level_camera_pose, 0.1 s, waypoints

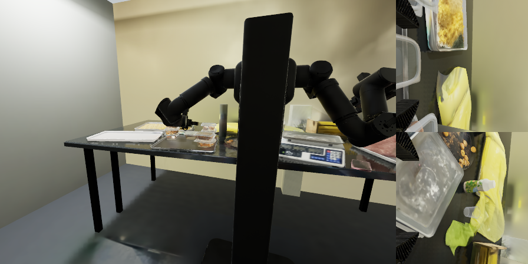R 820 103 1008, -7 57 82, 100 3 6, 105. L -62 248 1479, 20 22 95, 98 0 -21, 105. Camera 391, 0 21 98, 100 -1 0
R705526502493557582600503506105 L485562620520522595598500479105

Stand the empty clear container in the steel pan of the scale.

L483576613520524595598499479105
